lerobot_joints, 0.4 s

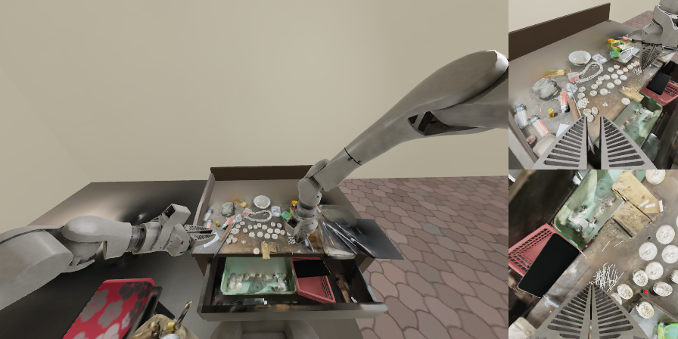R joints 64 -22 -154 -109 35 -16 30, 435 -165 15, 2 -1 -100, 78 63 1, 0. L joints 99 57 -39 -144 -46 51 -28, 383 203 155, 49 -51 -71, -73 -69 0, 19. Base. Camera 49 31 662, 84 0 -55, -1 -100 -2
{"right_j1.pos": 64.1, "right_j2.pos": -22.4, "right_j3.pos": -153.9, "right_j4.pos": -108.6, "right_j5.pos": 35.0, "right_j6.pos": -15.5, "right_j7.pos": 30.3, "right_grip.pos": 0, "left_j1.pos": 99.2, "left_j2.pos": 56.7, "left_j3.pos": -39.2, "left_j4.pos": -144.5, "left_j5.pos": -45.8, "left_j6.pos": 50.6, "left_j7.pos": -28.2, "left_grip.pos": 16, "forward.pos": 0.0, "left.pos": 0.0, "turn_left.pos": 0.0}

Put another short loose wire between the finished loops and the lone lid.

{"right_j1.pos": 63.6, "right_j2.pos": -22.0, "right_j3.pos": -152.5, "right_j4.pos": -109.4, "right_j5.pos": 37.5, "right_j6.pos": -17.9, "right_j7.pos": 29.8, "right_grip.pos": 0, "left_j1.pos": 99.2, "left_j2.pos": 56.7, "left_j3.pos": -39.2, "left_j4.pos": -144.5, "left_j5.pos": -45.8, "left_j6.pos": 50.6, "left_j7.pos": -28.2, "left_grip.pos": 17, "forward.pos": 0.0, "left.pos": 0.0, "turn_left.pos": 0.0}
